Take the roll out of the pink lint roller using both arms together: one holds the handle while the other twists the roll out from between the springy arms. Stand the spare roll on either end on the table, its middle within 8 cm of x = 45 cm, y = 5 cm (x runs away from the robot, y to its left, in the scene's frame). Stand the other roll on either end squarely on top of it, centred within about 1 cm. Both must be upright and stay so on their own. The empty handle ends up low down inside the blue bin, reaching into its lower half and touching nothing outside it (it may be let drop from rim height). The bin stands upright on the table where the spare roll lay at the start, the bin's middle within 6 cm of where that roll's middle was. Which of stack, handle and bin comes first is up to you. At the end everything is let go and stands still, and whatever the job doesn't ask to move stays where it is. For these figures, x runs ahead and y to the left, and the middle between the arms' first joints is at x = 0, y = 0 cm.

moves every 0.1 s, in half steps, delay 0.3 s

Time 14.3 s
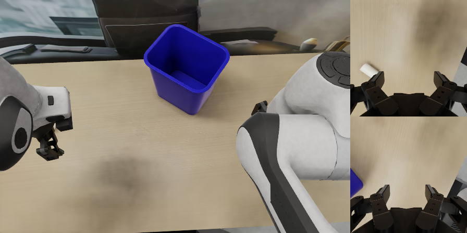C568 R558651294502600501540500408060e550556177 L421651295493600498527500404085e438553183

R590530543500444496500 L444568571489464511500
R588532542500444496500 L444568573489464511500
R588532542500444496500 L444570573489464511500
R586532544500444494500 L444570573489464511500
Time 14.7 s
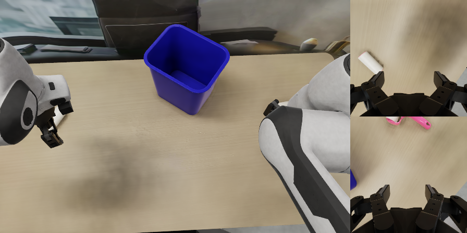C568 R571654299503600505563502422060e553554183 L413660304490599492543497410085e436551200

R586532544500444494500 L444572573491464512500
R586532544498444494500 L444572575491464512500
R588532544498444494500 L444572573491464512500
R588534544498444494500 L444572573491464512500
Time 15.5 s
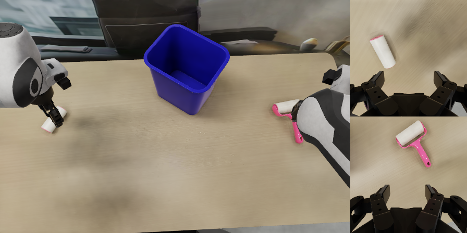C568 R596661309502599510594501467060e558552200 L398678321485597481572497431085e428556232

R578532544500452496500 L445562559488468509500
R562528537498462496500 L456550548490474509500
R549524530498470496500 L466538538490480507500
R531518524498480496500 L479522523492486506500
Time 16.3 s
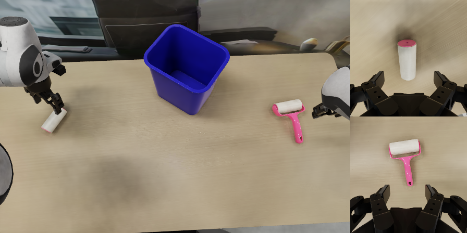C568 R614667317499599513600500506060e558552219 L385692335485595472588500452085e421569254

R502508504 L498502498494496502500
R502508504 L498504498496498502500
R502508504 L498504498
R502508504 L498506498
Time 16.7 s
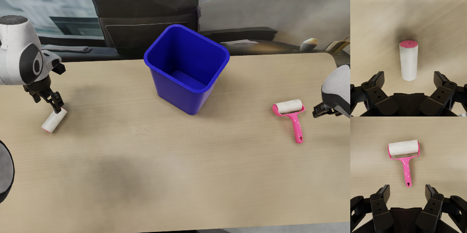C568 R615667318499599513600500508060e558552221 L385692336485595471588500453085e421570254

R502506502 L498506498
R502504502 L498506498
L498506498
L498506498
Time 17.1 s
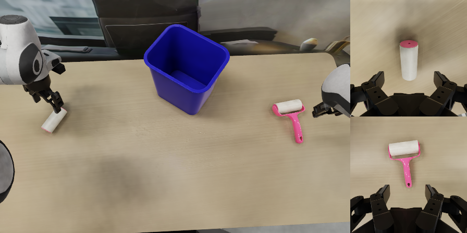C568 R615667318499599513600500508060e558553221 L385692336485595471588500453085e421570254

L498504498
hold
hold
hold
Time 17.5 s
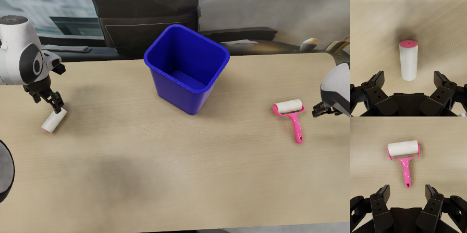C568 R615668319499599513600500508060e557553223 L385692335485594471588499453085e421570255

hold
hold
hold
hold
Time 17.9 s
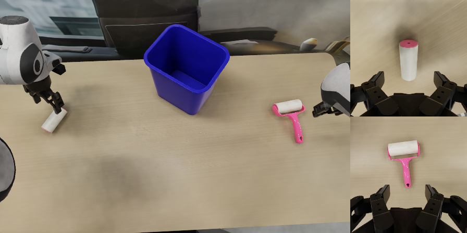C568 R615668319499599513600500508060e557553223 L385693335485594470589499454085e420570255

hold
hold
hold
R498526504500498500500 L498512496
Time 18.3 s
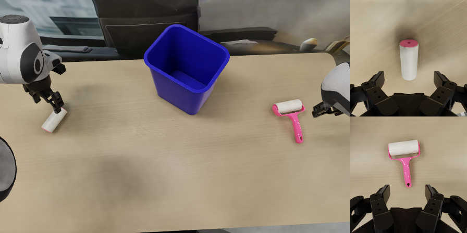C568 R615668318499599512600500508060e557553223 L385692335484594470589500454085e421571255

R496552508500494500500 L498524494
R495580512500492498500 L497538490
R499600516500490494500 L495548490
R501612518498490494500 L495552490
R501590512498492492500 L496542494
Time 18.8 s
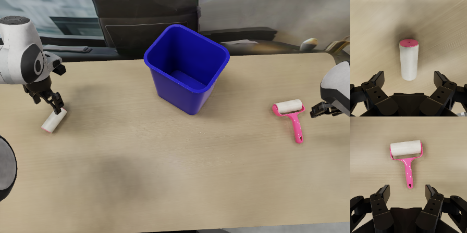C568 R614670319496599513599502510060e557553225 L384694335484594469589499454085e420571256

R505588512498492492500 L498540492
R509588514500492494500 L498542492
R509592516502492496500 L497544490
R513576513502494494500 L498538490
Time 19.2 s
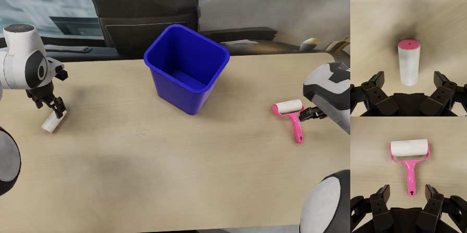C568 R612683321496599512599502515060e554557237 L383700333484593467589498454085e420573258

R515572513500496494500 L498536490
R513564513500498494500 L498532492
R511558513 L498528492
R513552511 L498526492
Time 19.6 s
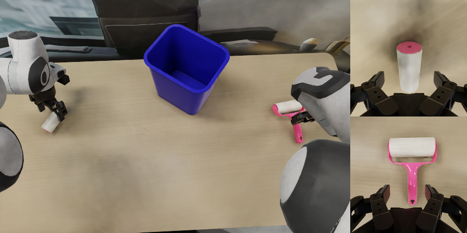C568 R611695322496599511598502519060e553561247 L383705332484593467589499454085e419575260

R514546509 L500522494
R514536509 L500518494
R514530507 L500516496
R514526507 L500514496
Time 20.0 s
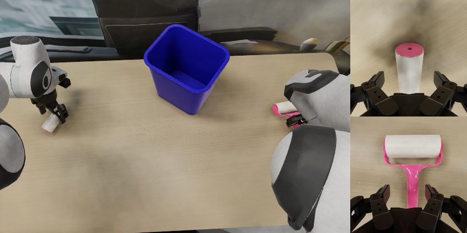C568 R611703324496599511598502520060e553565253 L382709331484593467589499454085e419576261

R512524507 L500514496
R512526507 L502516494
R512526505 L502516494
R512522505 L502514496
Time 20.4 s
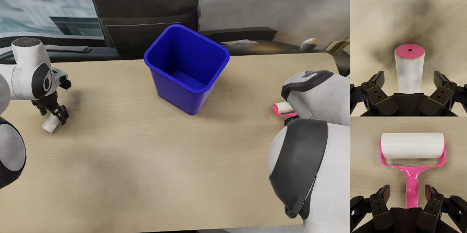C568 R611706324496599511598502520060e554567256 L382710331484593467589499454085e418577262

R512516503 L502510496
R512510503 L500506498
R512506503 L500506498
R512506503 L502504498
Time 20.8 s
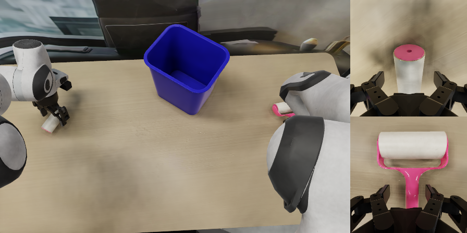C568 R611709325496599511598502520060e554569258 L382712330484593467589499454085e418578262

R510506502 L502504498
R508506500 L502504498
R506504500 L502504498
R506504500 L502504498
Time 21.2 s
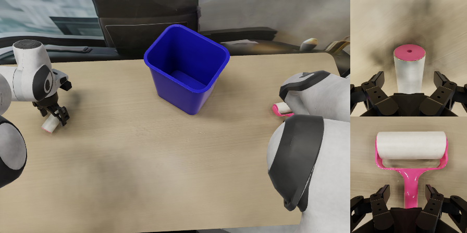C568 R612709325496599511598501520060e554569258 L382712330484593467589499454085e418578262

R506504500 L502504496
R506504500 L502500494
R506504500 L500496494
R504504500 L500494496
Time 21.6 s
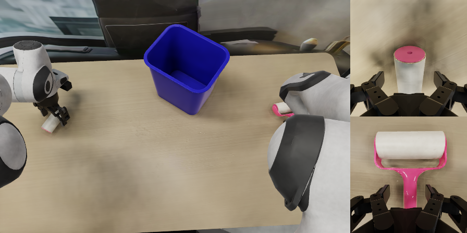C568 R612709325497599511598501520060e555569258 L382713331484594468589499454085e418578262

R502504500 L500492498
L500492498
L500492498
L500492496
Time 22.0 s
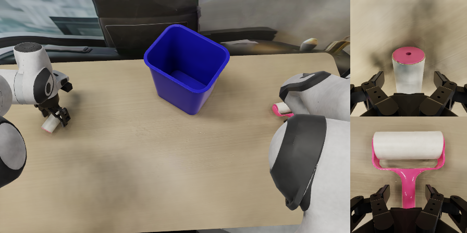C568 R612710325498599512598500520060e555569258 L382714330484594469589499453085e418578262

L500492496
L500492496
L500492496
L500494498
L500494498
L502496498
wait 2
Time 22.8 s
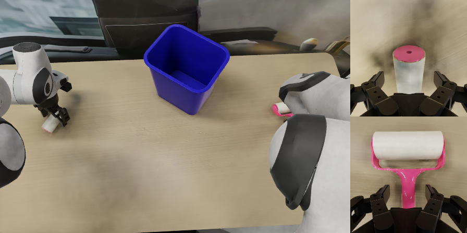C568 R612710325498599512598500520060e555569258 L382713330484594469589500454085e418577262

hold
hold
R500500498500498500460 L502500500500500500460
R500498498500498500460 L502498500500500500460
R500498498500498500460 L502498500500500500460
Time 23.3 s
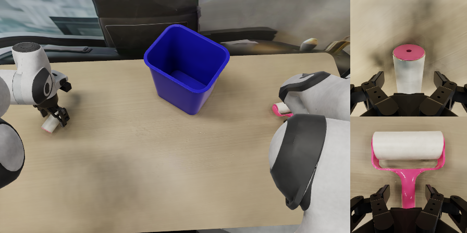C568 R612710325498599512598500520060e555569258 L382713330484594469589500454085e418577261

R500498498500498500460 L502500500500498500460
R500498498500500500461 L502500500500498500460
R500498498500500500470 L502500500500500500460
R498498498500500500478 L502500500498500500460
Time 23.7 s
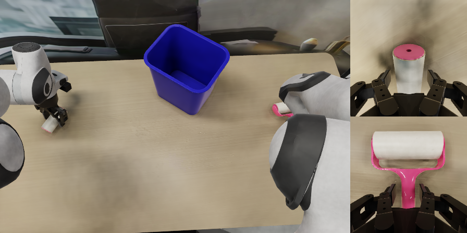C568 R613710325498599512598500520035e555569258 L382713330484594469589500454059e418577261

R498498498500500500479 L502500500498500500460
R498482498500500500479 L502474500500502496460
R498466498 L502448502502504492460
R492436500500496500490 L524422497509512480490
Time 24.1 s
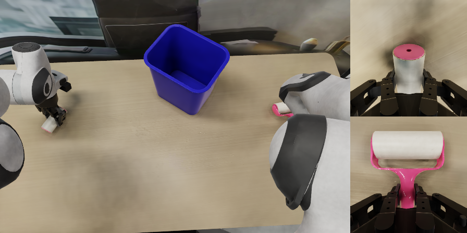C568 R613710325498599512598500520021e555569258 L382712330484594469589500454040e418576261

R488408497 L547402488511518471490
R466394494498490502490 L575414478516524461490
R445390487498486504490 L596432469516528457490
R429394480496482506490 L608454465518530455490
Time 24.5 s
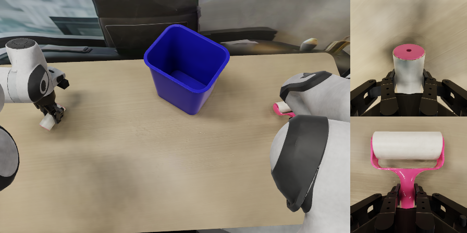C568 R614707326499599512598498522021e555568256 L383707331486595473587499451040e418573258

R421398476496480506490 L612468468520530455490
R421402472494478504490 L610474471522530455490
R423404472494478504490 L607474473522530455490
R425406470494478504490 L603472475524530455490
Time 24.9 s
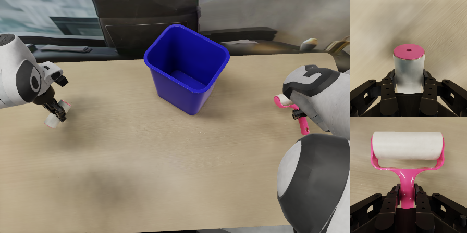C568 R609693328499599513595497530021e553562247 L395696329503598482579487440040e419565247

R427406470494478504490 L603472477524530455490
R429406468494480504490 L603474479524528455490
R429408468494480502490 L603478481526528457490
R429410468496478502490 L603482481526530455490
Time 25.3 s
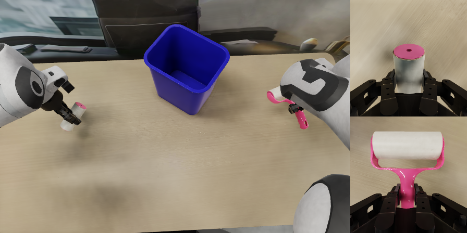C568 R600680329498599511591497542021e553556235 L412693325523597490566477428040e421560240

R427410470496478502490 L603484481524530455490
R425414470496478502490 L603488481524530455490
R425416468496478500490 L605488481524530453490
R425420468496476498490 L605490483524532451490
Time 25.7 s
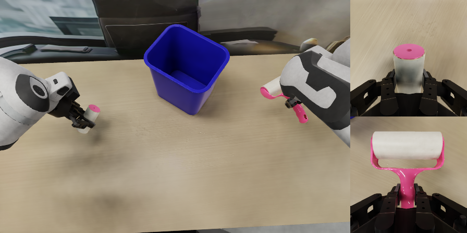C568 R591667328496599510585498553021e554553224 L426691322542591497550474418040e423558236

R423424468496476496490 L605492485524532451490
R421430468498476496490 L605496489524530451490
R419434468500476496490 L604502493525530449490
R418440466502474494490 L606508495525530447490
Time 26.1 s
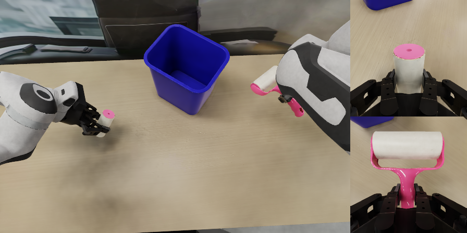C568 R580656328495599510577498564021e555551214 L441691318559581498532475409040e423558235

R416448462502474494490 L604510497525530447490
R412456458504472494490 L602510501525528447490
R412462458504472494490 L598508507525526447490
R412468456506472492490 L589504514522522451490
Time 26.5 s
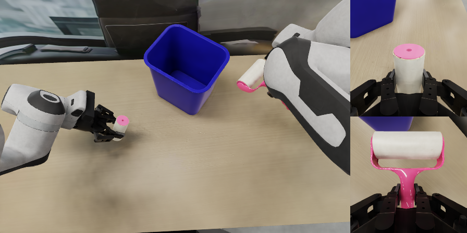C568 R568646328495599512567495574021e555551207 L455692313573568496513480403040e422559239

R412474456508472492490 L581502520522518453490
R410480455510472493490 L571500522520516457490
R410484457512472493490 L565498523518514459490
R412490462514472493490 L555502525516510465490
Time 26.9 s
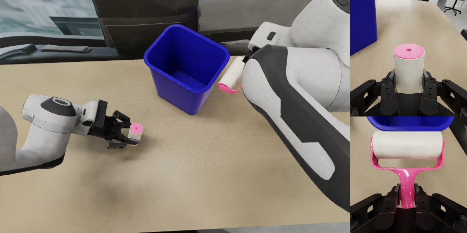C568 R553640326495599515555490583021e556551200 L468695309584554490497487401040e418564245

R412492464516472493490 L547506526514508469490
R412494464518472493490 L535510530511504475490
R412494466518472493490 L527512529509502476490
R412494466518472493490 L520512531507500480490
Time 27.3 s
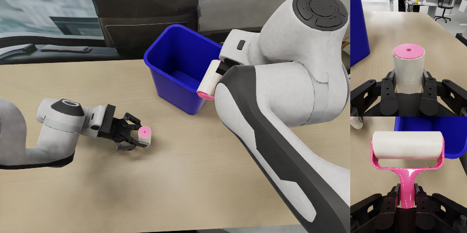C568 R538637323495598520542484589021e557552194 L476697307589544486487494401040e415569251

R414494466518472493490 L517514529507498482490
R419494468516474493490 L513514529505498484490
R425494470514476493490 L511516529505498486490
R445496473512482495490 L508518530505498488490
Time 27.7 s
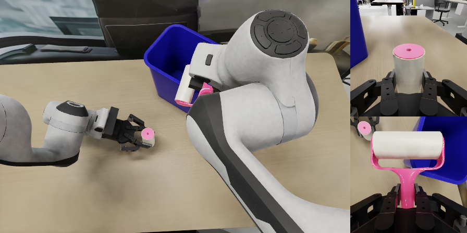C568 R523636320494596528528475593021e558553191 L478700307590540485485497401040e413573255

R461496478510486497490 L507520528506498490490
R483498483508492496490 L507516528506498490490
R497500486506496498490 L507512526506498490490
R505500486 L507508526506498492490
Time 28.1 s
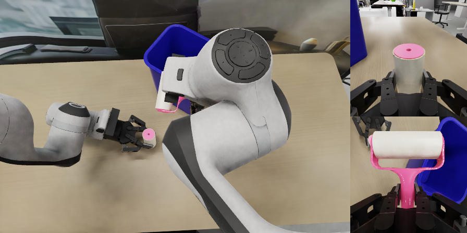C568 R511635317492594533516468594021e559553189 L479702308591538484485497401040e411575257

R507500486 L507506526506498492490
R509500486 L507506526506498492490
R509500486 L507506526506498492490
R509500486 L507506526506498492490
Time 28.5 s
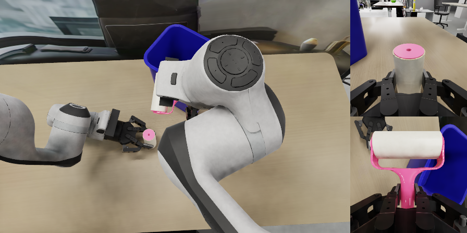C568 R509635317492593535514467593021e559553189 L479703308592537485485497401040e410577258

R509500488 L507504526506498492490
R509500488 L505504526506498492490
R507500488 L505504524504498494490
R504500490 L505504520504498494490
R504500492 L505502518502498494490
R504502492 L507502516502498494490
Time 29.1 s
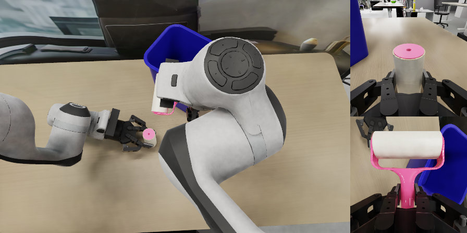C568 R509635317492593535513466593021e560554188 L479703309592537485485498401040e410577259

R504502492 L507500516502498494490
R504502492 L507500516502498494490
R502500494 L505500516502498494490
R502500496 L505500516502498494490
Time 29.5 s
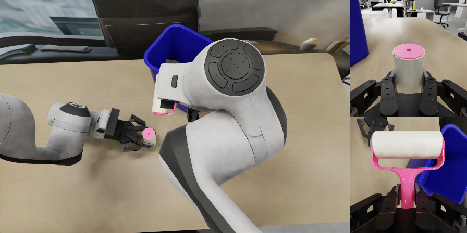C568 R509635316492593535512466593021e560554188 L479704309592536485485498401040e410578259

R502500496 L505500516502498494490
L505500516502498494490
L505500516502498494490
L505500516502498494490
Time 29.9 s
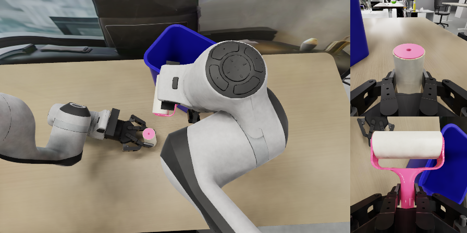C568 R510635316492593536512466593021e560554187 L479704309592536485485498401040e410578259

L505500510
L506500506
L504500502
L504500502
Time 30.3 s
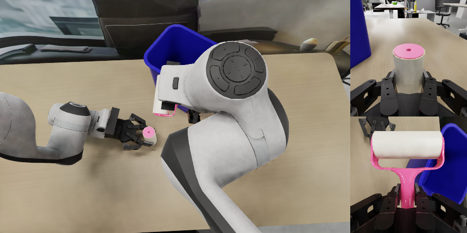C568 R510635316492593536512465593021e561554187 L479704310593535486486499401040e410578260

hold
hold
hold
L504500500500500500540
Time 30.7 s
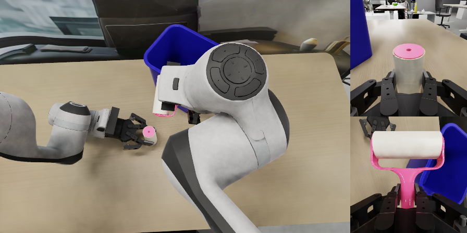C568 R510635315492593536513465593021e561554187 L479704311593535486486499401040e409579260

L504500500500500500540
L502500500500500500540
L502498500500500500537
L476488503502500500528
L452480506502500500520
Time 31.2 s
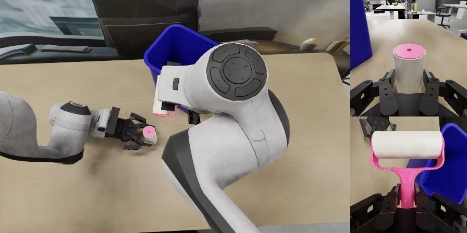C568 R510635315492593536513465593021e561554187 L479704311593534486486499401052e410579260

L415456512496502500512
L387432514490504502500
L409406516476504509500
L443388515461506514500
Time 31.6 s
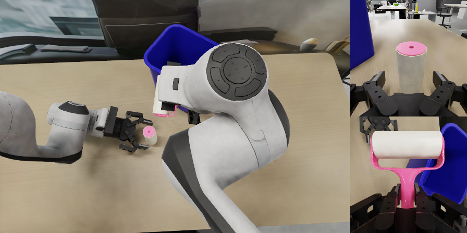C568 R510635315492593536513465593021e561554187 L477704312593534487487500401083e409579260

L488382509451508518500
L516382507447510519500
L526388505445510521500
L524394503445510521500
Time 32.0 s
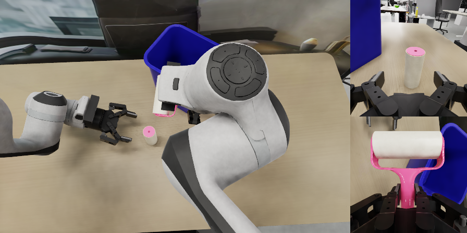C568 R510635315492593536513465593021e561554187 L464693317593533483486489402085e408576256

L520396505443510521500
L516398505443508521500
L514400507443508521500
L512400507445508521500
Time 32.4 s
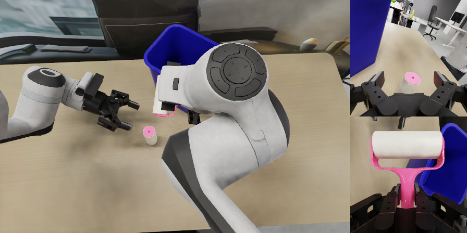C568 R510635315492593536513465593021e561554187 L468677320590533471484464408085e413571253

L512400509445510523500
L512400509445510523500
L513400511443510523500
L513402513443510521500
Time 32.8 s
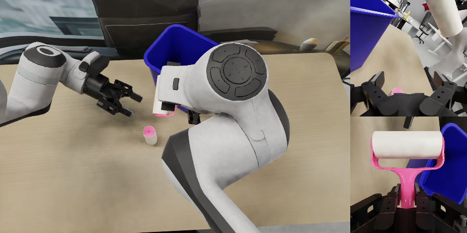C568 R510635315492593536513465593021e561554187 L472662322587529460485439422085e416570253

L513408515445508521500
L515412517447508519500
L526428505453506518500
L538440494459506514500
